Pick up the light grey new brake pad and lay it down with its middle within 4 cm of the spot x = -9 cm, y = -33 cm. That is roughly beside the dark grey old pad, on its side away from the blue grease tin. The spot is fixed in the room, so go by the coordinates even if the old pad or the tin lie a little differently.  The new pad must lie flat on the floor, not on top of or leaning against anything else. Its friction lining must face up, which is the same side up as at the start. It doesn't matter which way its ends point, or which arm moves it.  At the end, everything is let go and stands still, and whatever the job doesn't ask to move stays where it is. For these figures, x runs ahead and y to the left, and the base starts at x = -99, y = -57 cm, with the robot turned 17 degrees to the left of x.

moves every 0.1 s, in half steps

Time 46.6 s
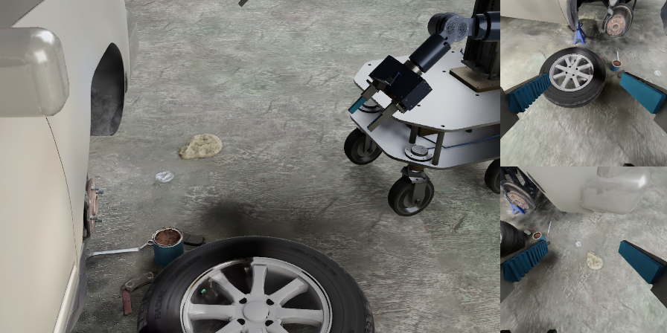C534 R486674763430568477471502596091e603633809 L565685569429566474468503595091e688637608 E500556

R500514500e500514500 L500514500e500514500
R504536506e501528503 L493522502e498528499
R504544506e501536503 L495530503e498536499
R503540505e501536503 L497532501e499536502
R501538503e500534500 L496532501e497534501
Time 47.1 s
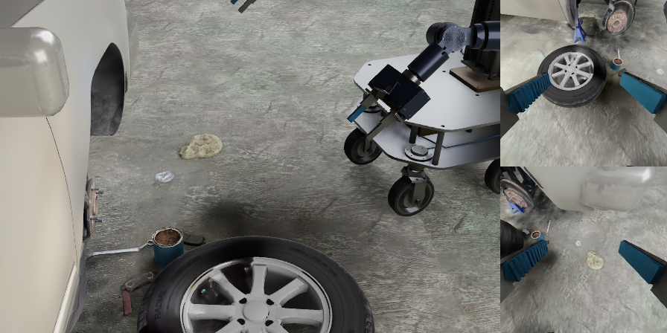C534 R486681763430568477471502596091e603640809 L565692569429566474468503595091e688643608 E500556

R501538503e500534500 L495532503e498534499
R501538503e500536500 L495532503e498536499
R500536500e500536500 L496532501e498536499
R500536500e500534500 L496530501e498534499
R501536503e499534502 L497532501e500534500
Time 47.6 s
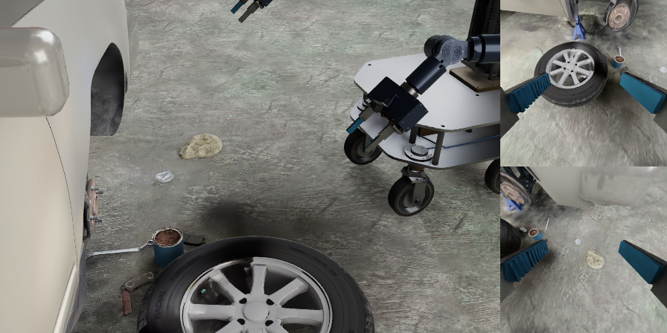C534 R486690763430568477471502596091e603649809 L565700569429566474467503595091e688652608 E500556

R501536503e499536502 L497532501e500536500
R500538500e500536500 L496532501e497536501
R500538500e500534500 L496532501e497534501
R501536503e502534501 L495530503e498534499
R501536503e502536501 L495530503e498536499
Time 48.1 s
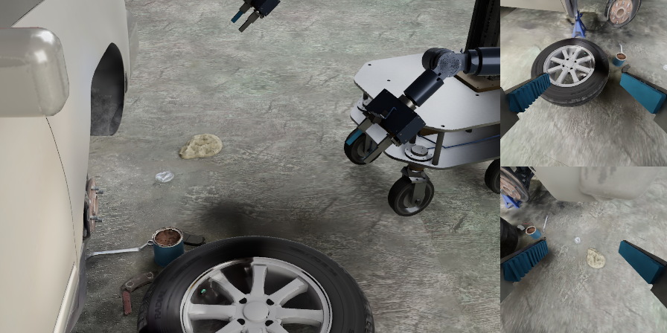C534 R486699763430568477471502596091e603657809 L565709569430566474468503595091e688660608 E500556

R502538501e500536500 L497532501e500536500
R502538501e500534500 L497532501e500534500
R499536502e500534500 L496532501e498534499
R499536502e500536500 L496532501e498536499
R502538501e499536502 L497532503e498536499
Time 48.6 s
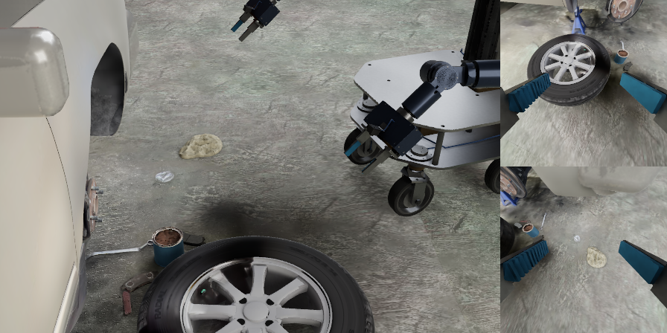C534 R486708763430568477471502596091e603666809 L565718569430566474467503594091e688669608 E500556

R502538501e501534503 L495532503e497534501
R501536503e500534500 L496530501e497534501
R501536503e500536500 L496530501e498536499
R499536502e500536500 L496532501e498536499
R499538502e500534500 L496532501e498536499
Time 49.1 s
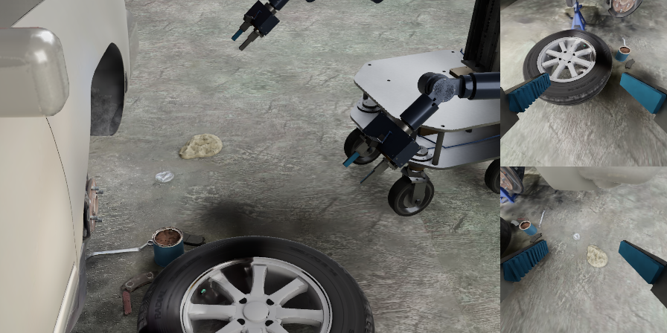C534 R486716763430568477471502596091e603675809 L565727569430566474468503595091e688678608 E500556

R502538501e500534500 L497532501e500534500
R502536501e500536500 L497532501e500536500
R502536501e500536500 L496532501e498536499
R499538502e500534500 L495532503e497534501
R499536502e499534502 L495530503e497534501
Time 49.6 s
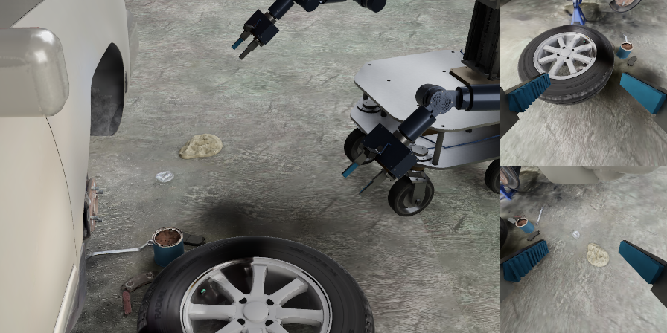C534 R486725763430568477471502596091e603684809 L565735569430566474468503595091e688687608 E500556

R502536501e499534502 L496530501e498536499
R501538503e502536501 L496532501e498536499
R501536503e500536500 L497532501e500536500
R500536500e500534500 L497532503e500534500
R500536500e500534500 L495532503e498534499
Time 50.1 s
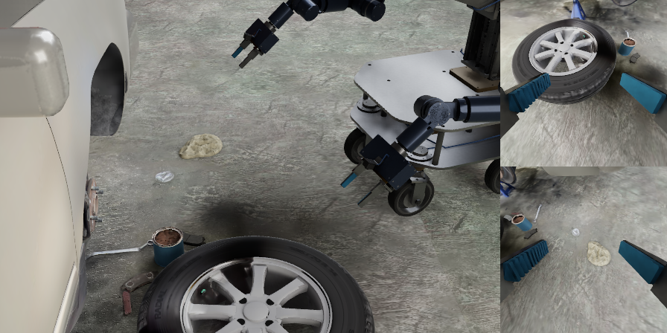C534 R486734763430568477471502596091e603692809 L565744569430566474467503595091e688695608 E500556

R502536501e500536500 L496530501e498536499
R501538503e502536501 L496530501e498536499
R499538502e500534500 L496532501e497534501
R500536500e500534500 L496532501e497534501
R502536501e499536502 L495532503e498536499
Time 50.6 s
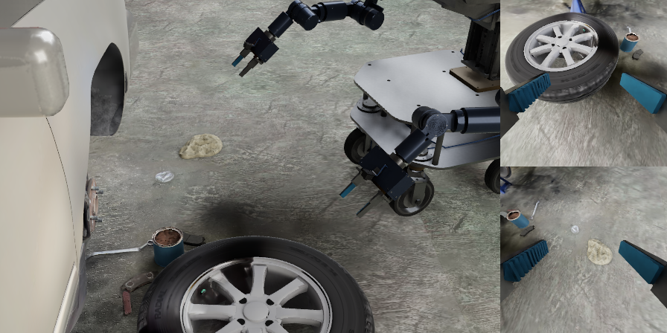C534 R486743763430568477471502596091e603701809 L565753569430566474468503595091e688704608 E500556

R501538503e501536503 L497532503e500536500
R501538503e500534500 L497532501e500534500
R502536501e500534500 L496532501e498534499
R499536502e500536500 L496532501e498536499
R499538502e500536500 L496530501e497536501
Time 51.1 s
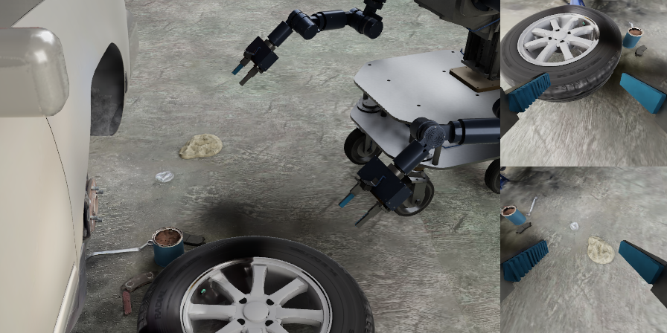C534 R486752763430568477471502596091e603710809 L565762569430566474468503595091e688713608 E500556

R502538501e502536501 L497532501e497534501
R501536503e500534500 L497532503e500534500
R501536503e500534500 L495530503e498534499
R502536501e500536500 L496530501e498536499
R502538501e499536502 L496532501e498536499
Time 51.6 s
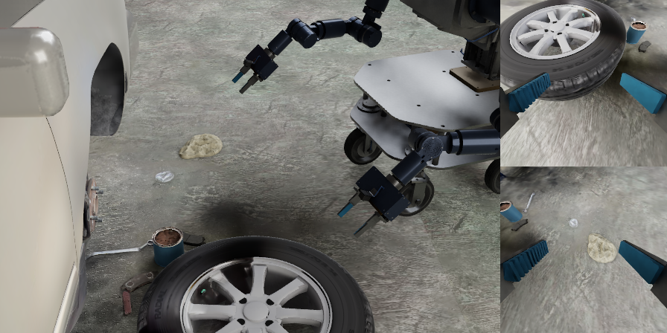C534 R486760763430568477471502596091e603719809 L565770569430566474467503595091e688722608 E500556

R500538500e499534502 L496532501e498534499
R499536502e500534500 L496532501e497534501
R501536503e500536500 L497532503e497536501
R502538501e500536500 L495530503e498536499
R499538502e500534500 L496532501e498534499
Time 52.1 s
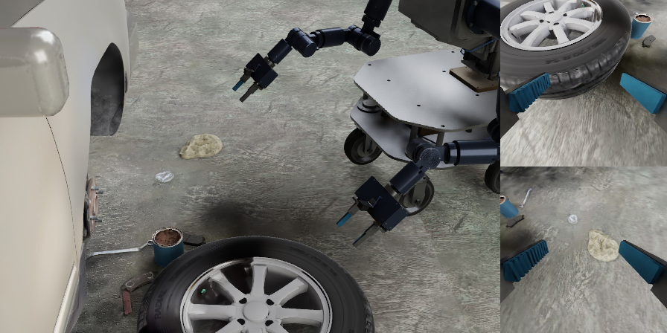C534 R486769763430568477471502596091e603727809 L565779569430566474468503595091e688730608 E500556

R499524502e500522500 L496520501e498522499
R502512501e500512500 L497508501e498512499
R502508501e500508500 L496500501e498508499
R501508503e499510502 L495500503e498510499
R499506502e497512501 L495502503e498512499
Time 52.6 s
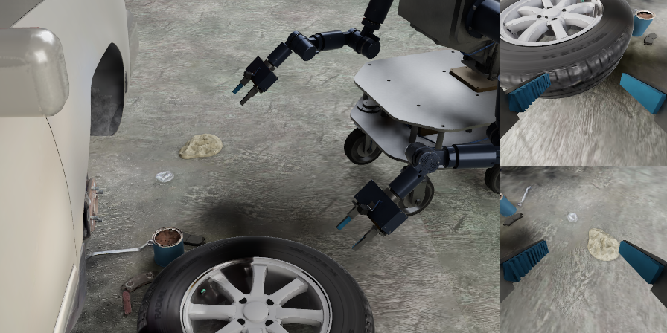C534 R486772763430568477471502596091e603730809 L565782569430566474468503595091e688733608 E500556

R500508500e500508500 L496504501e498508499
R502508501e500506500 L497502501e498506499
R501508503e499508502 L497502501e499508502
R499506502e499510502 L496502501e497510501
R502506501e499512502 L495502503e498512499
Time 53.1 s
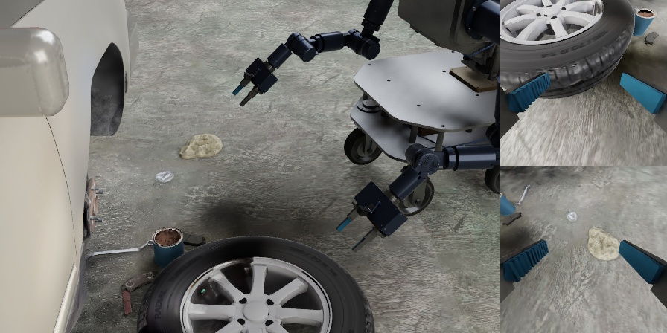C534 R486773763430568477471502596091e603731809 L565783569430566474468503595091e688734608 E500556

R502508501e500510500 L495504503e498510499
R499508502e500508500 L496502501e498508499
R501508503e500510500 L496500501e498510499
R501506503e499510502 L497502501e498512499
R500510500e499508502 L497504501e500508500
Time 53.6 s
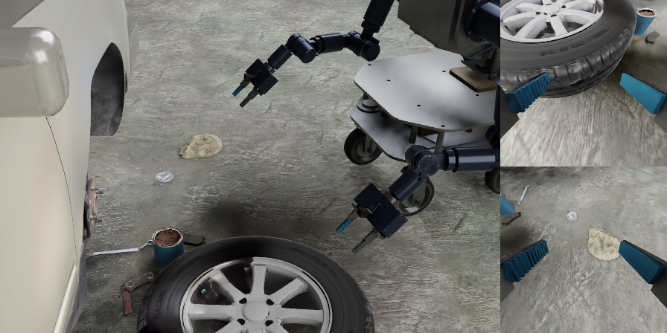C534 R486774763430568477471502596091e603733809 L565784569430566473467503594091e688736608 E500556

R500506500e500504500 L495500503e498504499
Re500504500 L495498503e498504499
Re500504500 L496498501e498504499
Re499504502 L496496501e498504499
Re499504502 L497496501e498504499
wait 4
R500514500e500514500 L500514500e500514500
R500528500e500528500 L498528499e500528500
R500536500e500536500 L500536500e500536500
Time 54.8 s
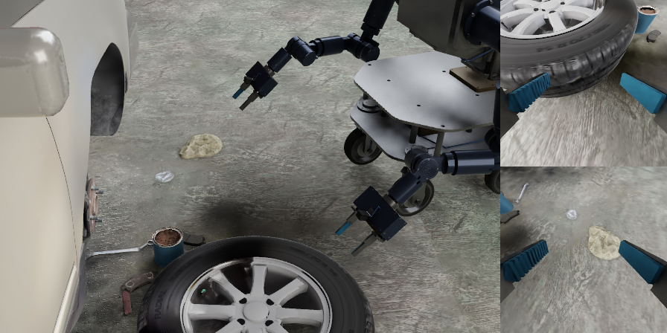C534 R486778763430568477471502596091e603735809 L565788569429566474467503594091e688738608 E500556

R500524500e500524500 L500524500e500524500
R500510500e500512500 L500510500e500512500
R500504500e500506500 L500504500e500506500
R500506500e500508500 L500506500e500508500
R500506500e499510502 L500506500e500510500
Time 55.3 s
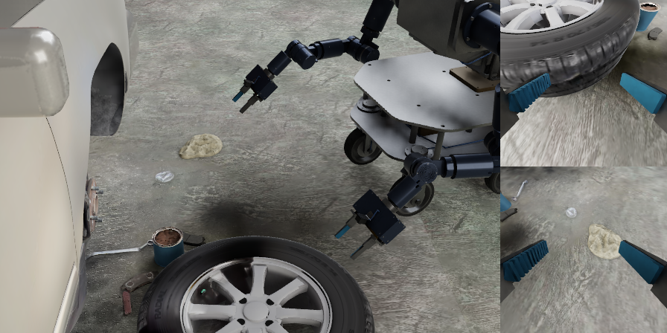C534 R486781763430568477471502596091e603738809 L565790569429566474468503595091e688741608 E500556

R500506500e499512502 L500506500e500512500
R500506500e500510500 L500506500e500508500
R500506500e500508500 L500504500e500506500
R500506500e500508500 L500506500e500508500
R500504500e499510502 L500506500e500510500
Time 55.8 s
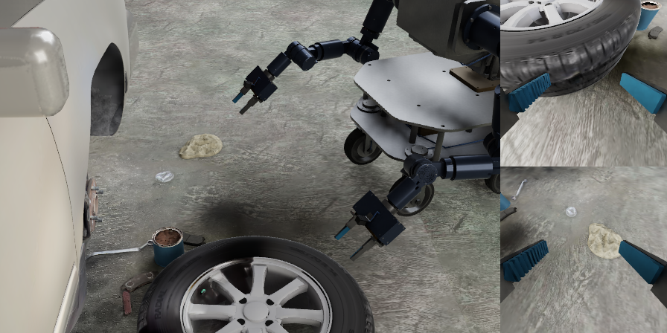C534 R486782763430568477471502596091e603739809 L565792569429566474468503595091e688742608 E500556

R500504500e499512502 L500504500e500512500
R501508498e500510500 L500506500e500510500
R500506500e500508500 L500506500e501508498
R500506500e500510500 L500506500e501510498
R500506500e500512500 L500506500e500512500
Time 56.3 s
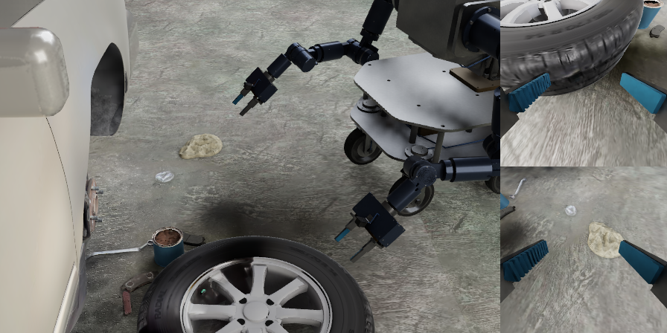C534 R486784763430568477471502596091e603741809 L565793569429566474468503595091e688744608 E500556

R500504500e500506500 L500504500e500506500
Re500502500 Le500502500
Re500502500 Le500502500
Re500502500 Le500502500
Re500502500 Le500502500
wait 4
L507498504504502501500
L515496507508502501500
L537492479505494497500
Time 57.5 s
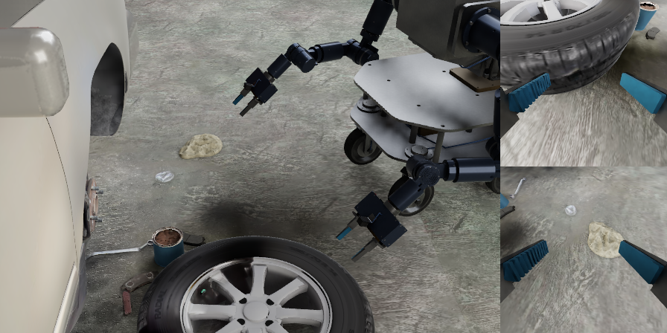C534 R486784763430568477471502596091e603741809 L567792569429566476468500595091e690744607 E500556

L557486450501486496500
L573484434501480496500
L586486428502476494500
L589484429502474494500
L593486432504472493500
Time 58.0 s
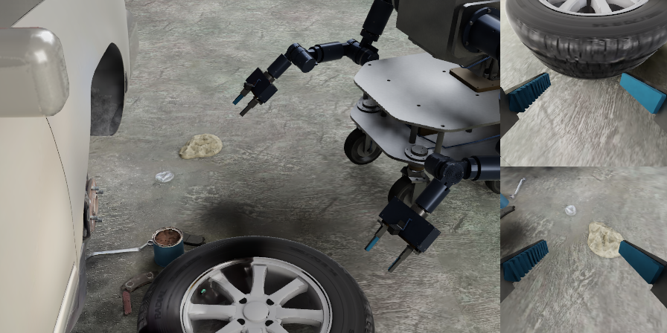C534 R486784764430568478471502596091e603741809 L589787551439570463448500586091e700743607 E500556

L598488436504472493500
L599488438504472495500
L601486445504472495500
L603486450504470493500
L606486455506470494500
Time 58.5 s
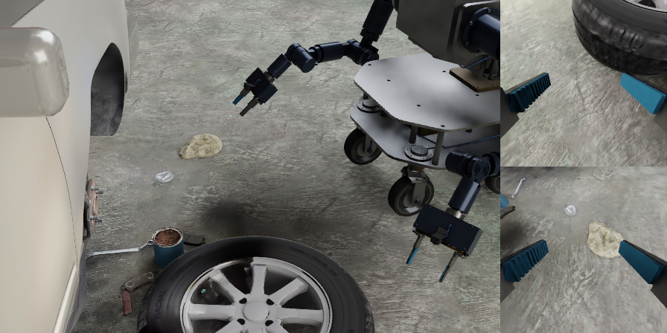C534 R486784764430568478471502596091e603741809 L617783535455575451427500568091e709740610 E500556

L608484460506472496500
L610484467506472496500
L613484473506472496500
L607482483505474497500
L600482491505476497500
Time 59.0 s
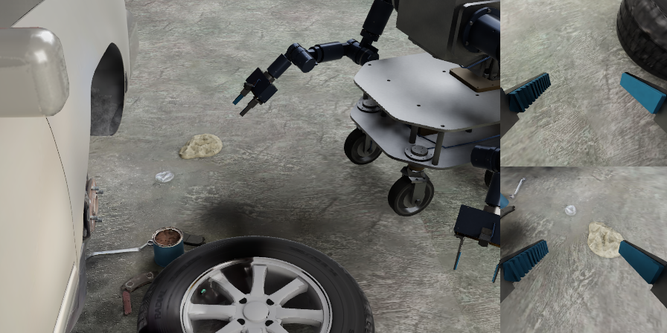C534 R486784764430568478471502596091e603741809 L646778527471578445412500547091e718737614 E500556

L584486495505482497500
L572486499505486497500
L554490503503488499500e512494521
L539492503500492500500e505498523
L520496503
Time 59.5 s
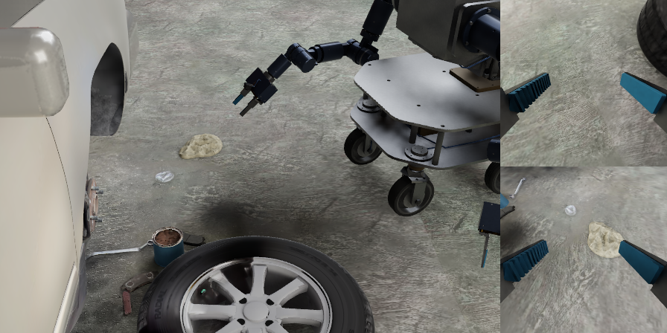C534 R486784764430568478471502596091e603741809 L662774527478580444407500536091e723734619 E500556

hold
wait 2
B505501494
B510501489
B515502485
B518503483
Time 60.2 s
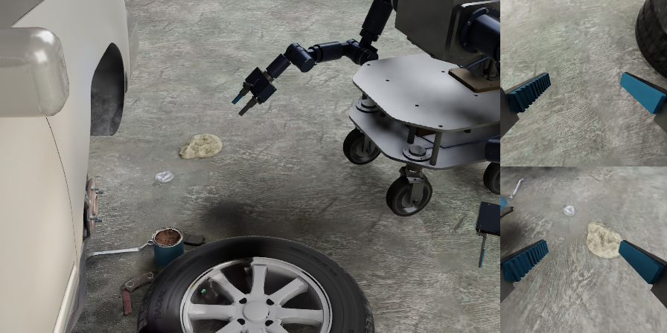C534 R485784765430568478472502596091e603741809 L658774527478580445407500537091e721734618 E500556

B520503481
B520503481
B520503481
B520503481
B520503481
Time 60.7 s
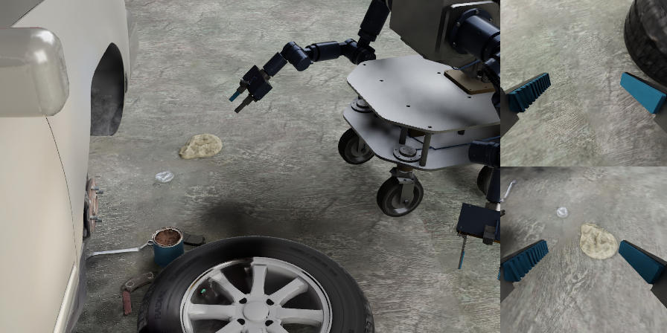C534 R482784771429568481476502597091e601741810 L644774525475580446409500541091e711734613 E500556

B520504481
B520504481
B520504481
B520503481
B519503481
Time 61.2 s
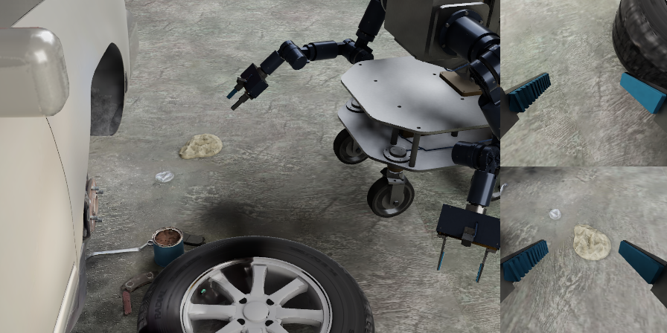C534 R478784776428568485481502598091e599741810 L630774524473580447411500545091e700734609 E500556

B519503481
B519503481
B520503481
B520504480
B520504480
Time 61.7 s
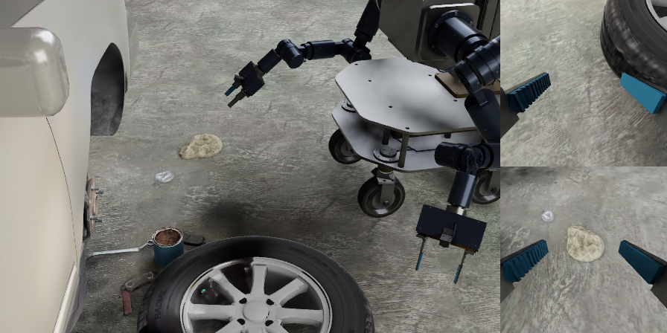C534 R476784782428568488485502599091e598741811 L615774523470580448413500549091e690734605 E500556

B520504481
B520503481
B520503481
B520503481
B520503480
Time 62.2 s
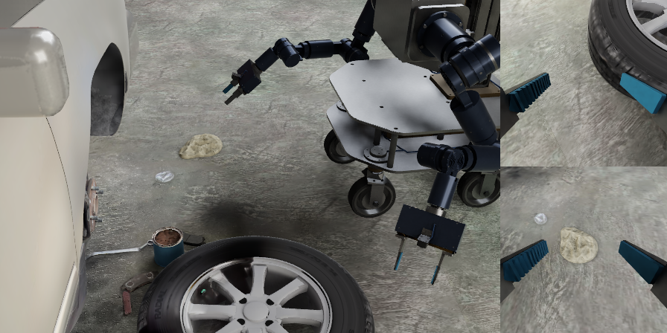C534 R473784788427568491489502599091e597741811 L601774523468580449415500553091e679734602 E500556

B520503481
B520502481
B520502481
B520502481
B520502481
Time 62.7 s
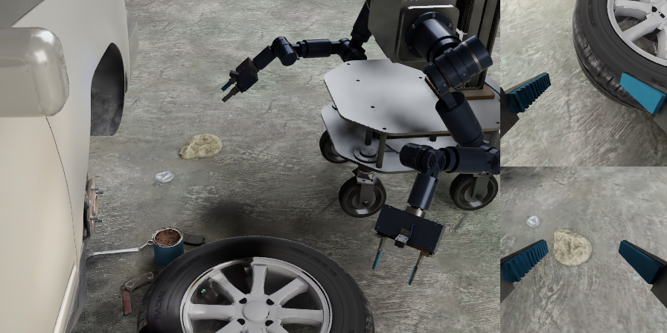C534 R471784794427568494494502600091e595741811 L587774523466580451418500557091e668734598 E500556

B520502480
B520501480
B520501480
B520501481
B520501481
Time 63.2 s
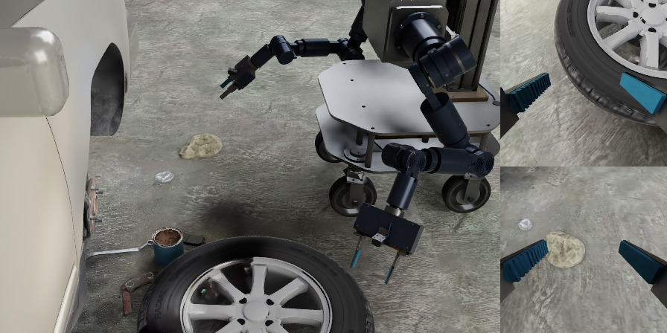C534 R469784800427568498498502600091e594741812 L573774525464580452420500561091e657734596 E500556

B520501481
B520502481
B520502481
B520502481
B520501481
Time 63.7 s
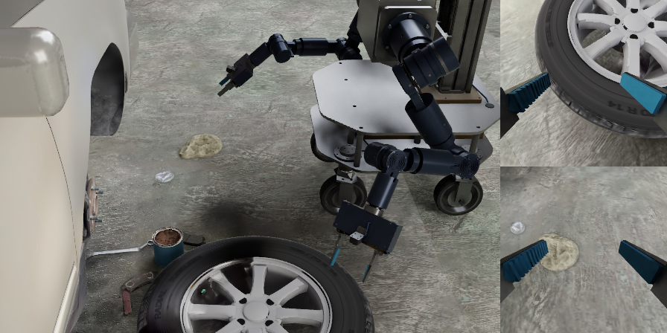C534 R467784806427568501503502600091e593741813 L559774527462580454423500564091e646734594 E500556

B520501481
B520501481
B520501481
B520502481
B520502481
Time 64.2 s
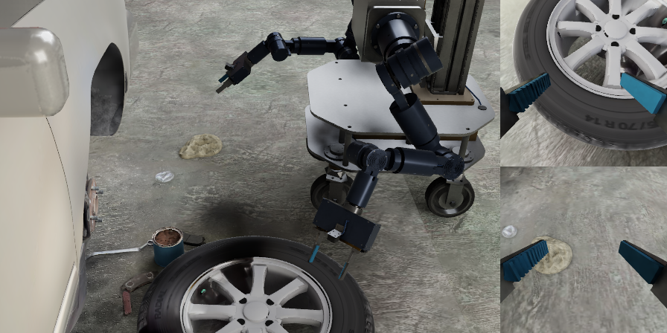C534 R466784813427568504507502600091e591741814 L545774529460580456426500567091e635734593 E500556

B520502480
B520502480
B520501481
B520501481
B520501481
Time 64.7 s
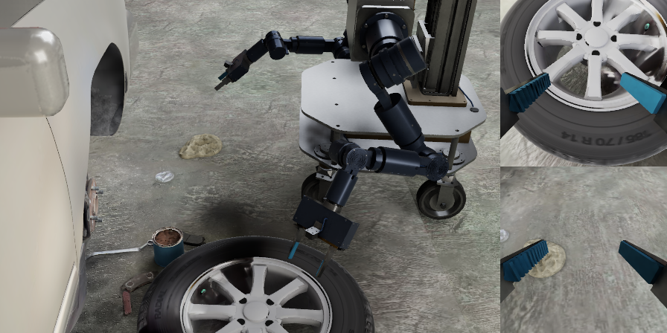C534 R464784819427568507512502599091e590741814 L531774533458580458429500571091e624734592 E500556

B520502481
B521502481
B521502480
B521502480
B520502480
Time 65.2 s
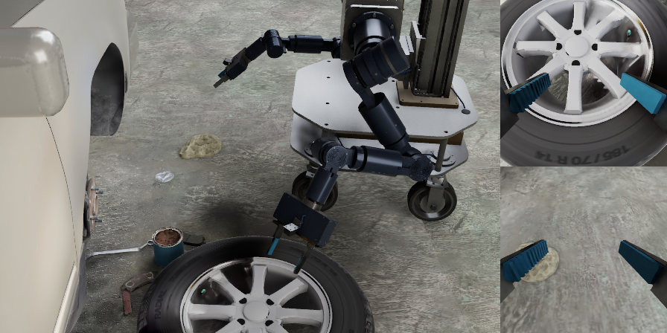C534 R464784826427568511516502599091e589741815 L517774536456580460432500574091e613734591 E500556

B520502481
B520501481
B520501481
B520501481
B520502481
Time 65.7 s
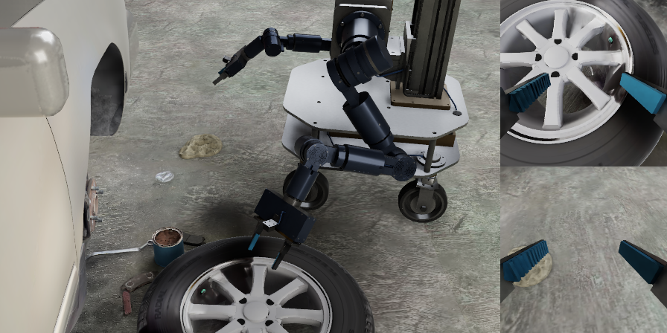C534 R463784832428568514521502598091e588741816 L503774541454580462436500577091e602734591 E500556

B520502481
B520502481
B521502481
B521502480
B521502481
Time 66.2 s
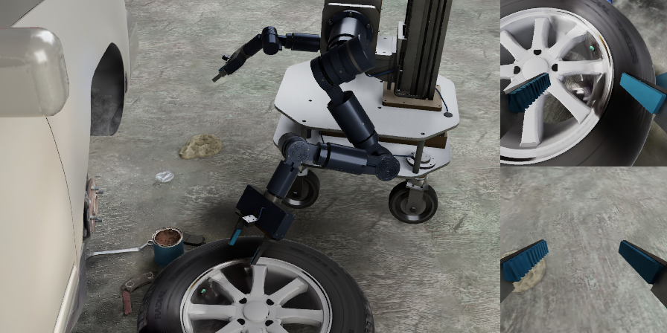C534 R463784839429568517525502597091e586741817 L490774546452580464439500579091e590734592 E500556

B520502481
B520502481
B520502480
B520502480
B520502481
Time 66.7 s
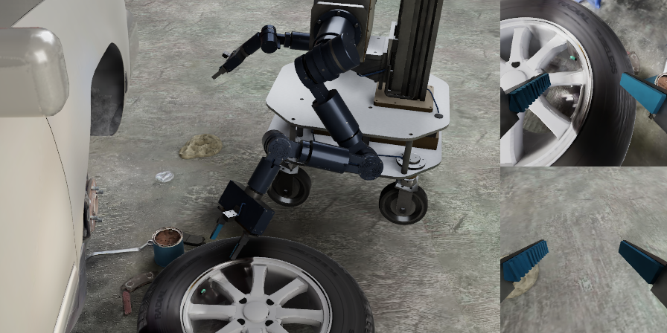C534 R463784845430568520529502596091e585741818 L477774551451580466443500582091e579734593 E500556

B520501481
B520501481
B521502481
B521502480
B521502481
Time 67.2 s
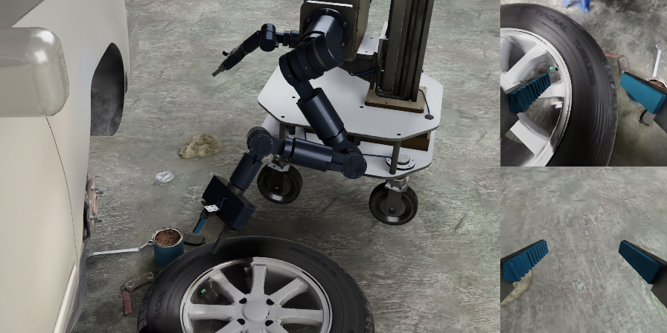C534 R463784852430568523533502594091e584741819 L464774557449580468447500585091e568734595 E500556

B521502480
B520502481
B520502481
B520502481
B520502480
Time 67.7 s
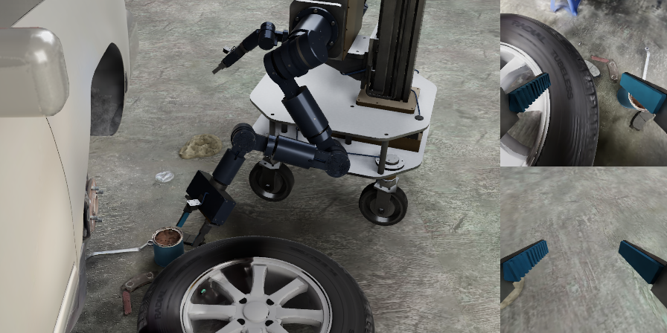C534 R463784858432568526538502593091e583741820 L451774564448580470450500587091e557734597 E500556

B520502480
B520502481
B520502481
B521502481
B521502481
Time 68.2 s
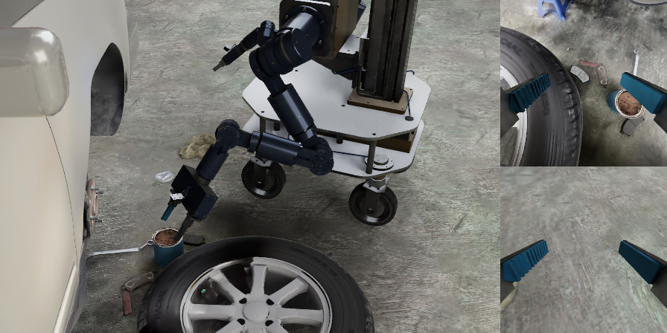C534 R464784865433568530542502591091e582741821 L439774571447580473454500589091e546734599 E500556

B521502480
B520502481
B520502481
B515502486
B510501491
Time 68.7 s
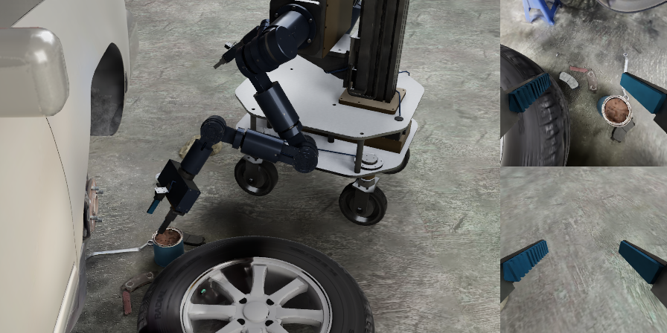C534 R465784871434568532545502589091e581741823 L428774579446580475458500591091e536734602 E500556

B506500495
hold
hold
hold
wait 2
L494512492
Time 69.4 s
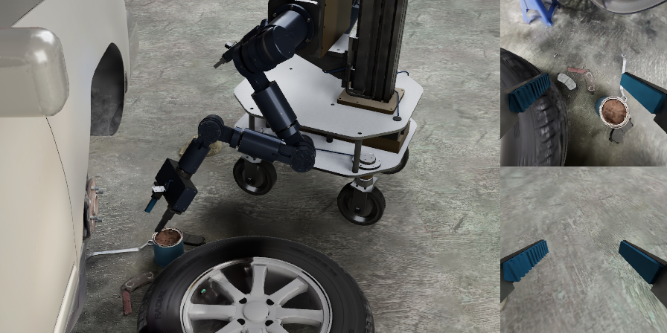C534 R465784872434568533546502589091e581741823 L426775580446580475459500591091e534734603 E500556

L490520483
L484534472499494498500
L480544463499486498500
L478546464500474500500
L479548466500462500500
